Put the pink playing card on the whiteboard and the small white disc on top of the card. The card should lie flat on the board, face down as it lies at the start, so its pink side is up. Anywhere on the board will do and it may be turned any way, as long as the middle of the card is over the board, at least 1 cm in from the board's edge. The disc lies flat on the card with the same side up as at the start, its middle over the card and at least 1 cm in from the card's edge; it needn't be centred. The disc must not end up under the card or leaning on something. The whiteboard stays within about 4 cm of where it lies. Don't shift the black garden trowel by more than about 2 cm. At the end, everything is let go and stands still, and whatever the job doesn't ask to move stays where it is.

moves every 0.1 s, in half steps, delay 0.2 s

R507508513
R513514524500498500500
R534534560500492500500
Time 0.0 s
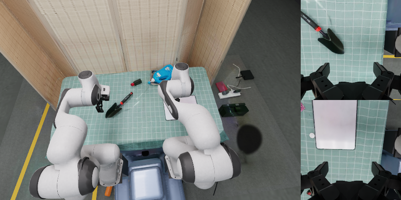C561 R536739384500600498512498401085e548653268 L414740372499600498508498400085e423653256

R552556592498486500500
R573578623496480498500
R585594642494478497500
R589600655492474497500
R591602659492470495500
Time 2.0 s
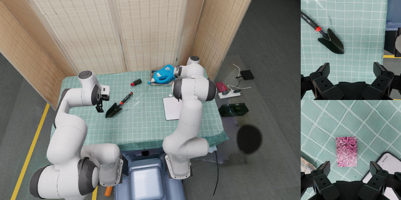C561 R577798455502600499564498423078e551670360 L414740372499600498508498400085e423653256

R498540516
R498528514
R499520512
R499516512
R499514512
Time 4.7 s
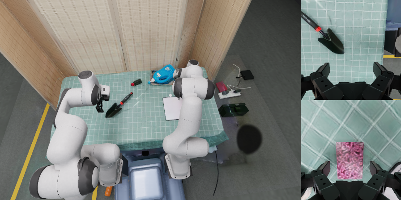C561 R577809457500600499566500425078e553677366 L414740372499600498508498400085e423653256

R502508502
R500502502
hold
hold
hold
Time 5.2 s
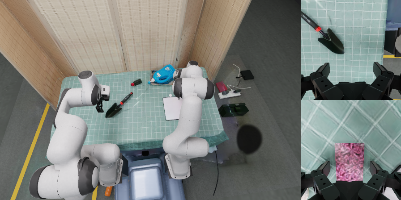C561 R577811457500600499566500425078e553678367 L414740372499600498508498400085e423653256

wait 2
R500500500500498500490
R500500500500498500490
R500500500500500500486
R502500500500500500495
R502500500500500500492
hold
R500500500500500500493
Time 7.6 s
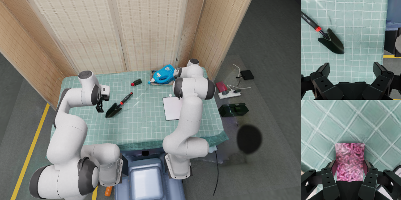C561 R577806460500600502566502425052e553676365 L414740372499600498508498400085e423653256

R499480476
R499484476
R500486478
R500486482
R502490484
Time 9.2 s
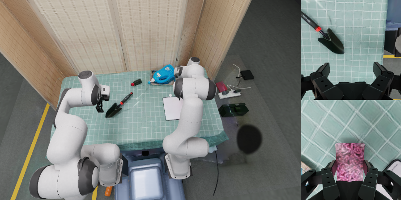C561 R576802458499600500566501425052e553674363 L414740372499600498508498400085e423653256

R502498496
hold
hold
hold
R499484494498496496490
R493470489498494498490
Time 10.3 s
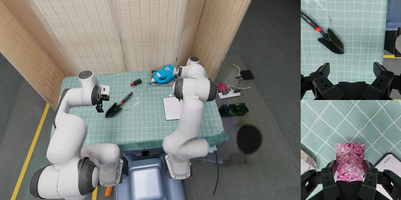C561 R572797452500600498573499432052e552668357 L414740372499600498508498400085e423653256

R369494359506428501490
R384502370506436501490
R398508384506442501490
R421526413506454499490
R439544437506464499490
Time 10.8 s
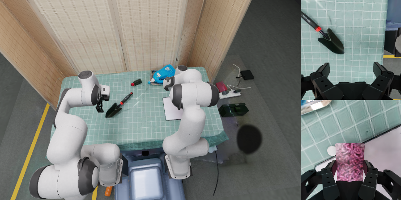C561 R548796427500600497594499467052e546656343 L414740372499600498508498400085e423653256

R460554465506476501490
R474560485506484501490
R487552505506492501490
R492548515504496500490
R494538521
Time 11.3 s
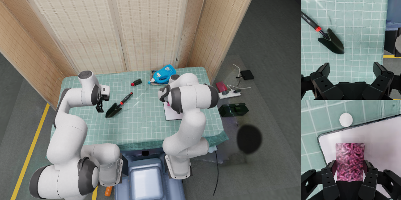C561 R539802414500600498599499486052e544654338 L414740372499600498508498400085e423653256

R493528523
R493522525
R493518527
R493518527
R493518527
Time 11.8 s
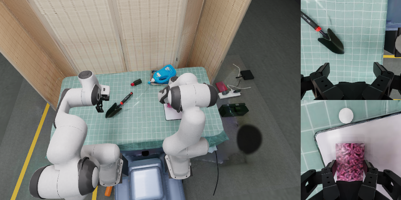C561 R539805413500600498599499487052e544655341 L414740372499600498508498400085e423653256

R493518525
R493516523
R496514518
R496510514
R499506512
R499506510
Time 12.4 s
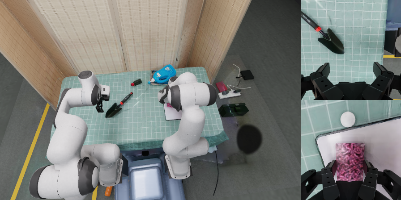C561 R538807415500600499599500487052e544656342 L414740372499600498508498400085e423653256

R499504510
R499506510
R499506510
R499506510
R499506510
R499506510
R499504508
R499504506
R500502504
hold
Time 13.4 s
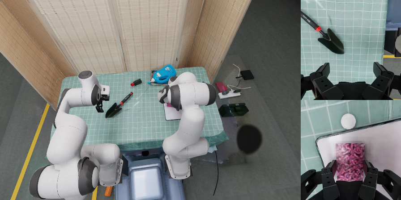C561 R538807416500600500599500487052e544657343 L414740372499600498508498400085e423653256

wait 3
R500504500
R500510500
R500510500500500500514
R500508500
R502504500500500500516
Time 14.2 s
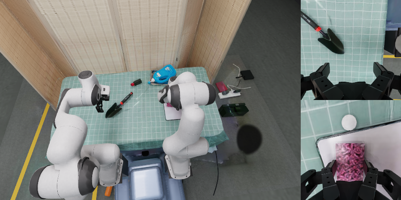C561 R538808416500600500599500487052e544657344 L414740372499600498508498400085e423653256

R502502500500500500508
R502482500
R502464500
R505428527500496500500
R507394547500490500500
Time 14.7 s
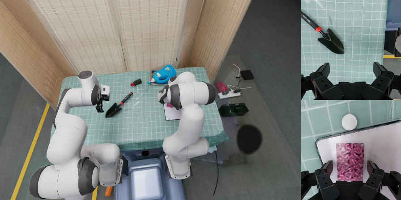C561 R538809416500600500599500487068e544657345 L414740372499600498508498400085e423653256

R511406580498480500506
R515432602498472500506
R514492590498472502509
R514544570496474502500
R509578541494480501500
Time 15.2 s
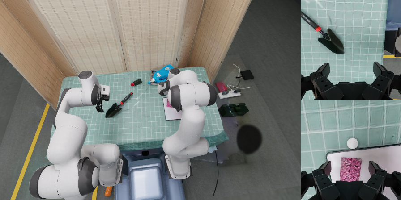C561 R538797430501600502600499499074e544657343 L414740372499600498508498400085e423653256

R506588523494488501500
R500568514496494502500
R499542510
R499516508
R499498506
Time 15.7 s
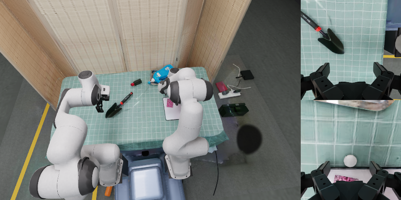C561 R540808436501600500600499509077e545664354 L414740372499600498508498400085e423653256

R500490504
R500488502
R500490502
R500490500
R502490500
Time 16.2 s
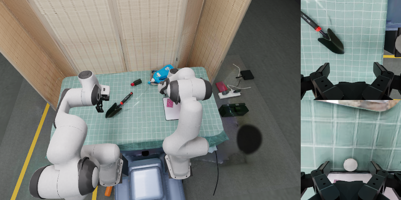C561 R540810437501600499600499510077e545666356 L414740372499600498508498400085e423653256

R502490500
R502490500
R502490500
R502490500
R502492498
R502492498
R500492496
R498492496
R498494496
R498494496
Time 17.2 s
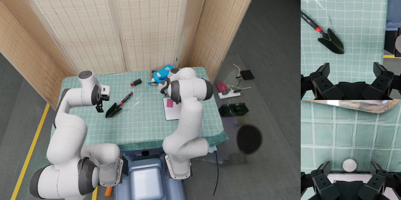C561 R540810437500600500600500509077e546666356 L414740372499600498508498400085e423653256

R498494496
R500494496
R500494496500500500486
R500494496500500500486
R500494496500500500488
R500494496
R500494496
R500494496
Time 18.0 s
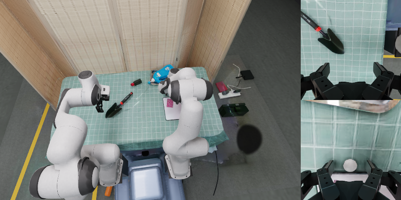C561 R540810438500600500600500509064e546666356 L414740372499600498508498400085e423653256

R500494496
R500494496
R500494496
R501494494
R501496494500500500486
R501498492500500500486
R501500492498500500476
R499502492498500500488
R499502492498500500481
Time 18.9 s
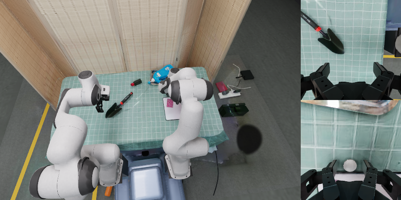C561 R540809438500600500600500509050e546665355 L414740372499600498508498400085e423653256

R499500492498500500490
R501498492498500500482
R501498492498500500489
R501496492498500500479
R501494492498500500481
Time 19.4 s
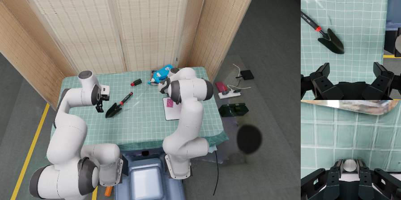C561 R540809438500600501600500510028e546665355 L414740372499600498508498400085e423653256

R499470488498500500481
R500448486498500500481
R497424455
R496408429
R493434401
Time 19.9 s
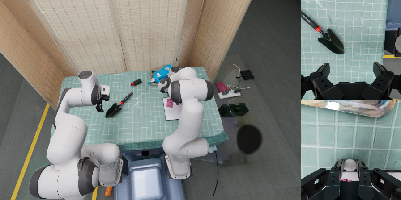C561 R540805438500600501600500510026e546663353 L414740372499600498508498400085e423653256

R490466388
R490494390
R491508418
R494524449
R495532471
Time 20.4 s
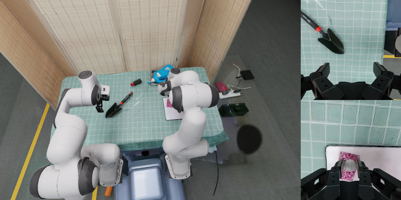C561 R539796424501600499599499511026e545655340 L414740372499600498508498400085e423653256

R494536483502504504490
R495536489502506502490
R495538493502506502490
R494538497
R494540499
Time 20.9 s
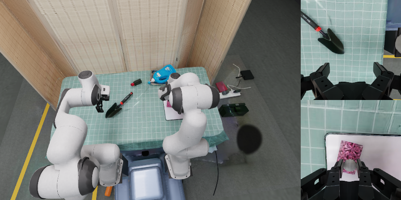C561 R539799417501600500599499512026e545654338 L414740372499600498508498400085e423653256

R496540502
R496542502
R496538504
R498532504
R497526506
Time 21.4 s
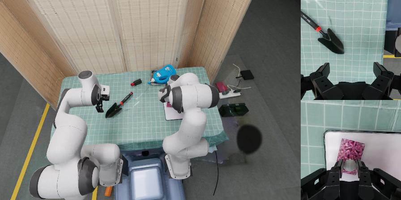C561 R538803415501600500599499512026e545654339 L414740372499600498508498400085e423653256

R497522508
R499520508
R499520508
R499520508
R499520508
R499520508
R499520506
R499516506
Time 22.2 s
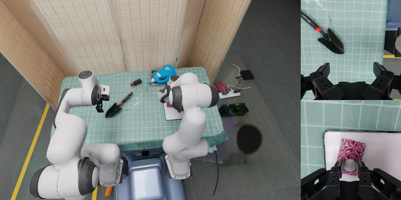C561 R538804415500600500599500511026e545655340 L414740372499600498508498400085e423653256

R499510506
R499504508
R499500510
R501498510
R501498510
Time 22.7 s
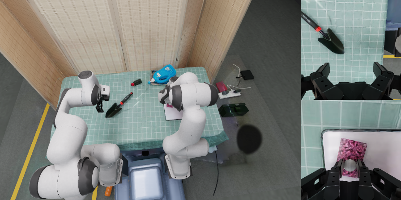C561 R538806415500600500600500509026e545656342 L414740372499600498508498400085e423653256

R499498508
R499500508
R499500508
R499500508
R499500508
R499500508
R499504508
R499508506
R500510504500500500514
R500508502
R500504502500498500518
R500502502500498500512
R500484502500498500505
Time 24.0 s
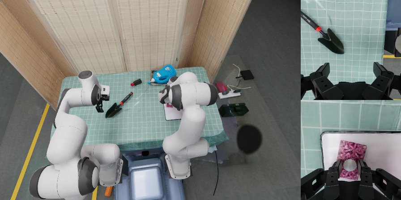C561 R538807416500600500600500509037e545657343 L414740372499600498508498400085e423653256

R500468502
R500432500500500500516
R498398496498500500516
R499378490498500500530
R498368486498500502518
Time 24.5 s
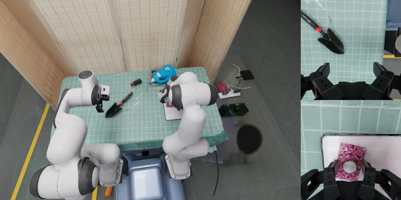C561 R538805417500600501600500509052e545656342 L414740372499600498508498400085e423653256

R494382481498500502521
R493400477498498504509
R491428477497498506508
R491450475497498506500
R491468475497498506500
